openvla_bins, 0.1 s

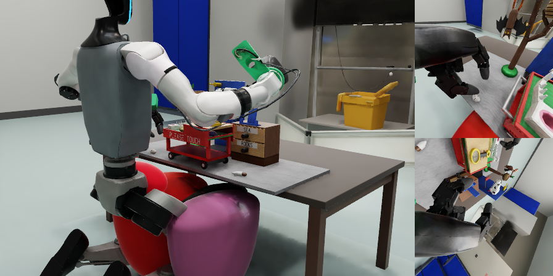R 115 -170 1116, -52 25 82, 35 -81 47, 60, tips -1 50 135, -3 119 128, -42 41 60. L -184 -15 1395, 39 92 9, -60 32 -73, 27, tips 4 -68 129, 1 -103 125, -42 -40 59. Camera 352, 0 -98 -20

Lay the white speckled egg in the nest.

128 128 128 128 128 128 177 128 128 128 128 128 128 128 128 128 127 131 127 127 131 134 91 128 128 128 128 128 128 128 128 128
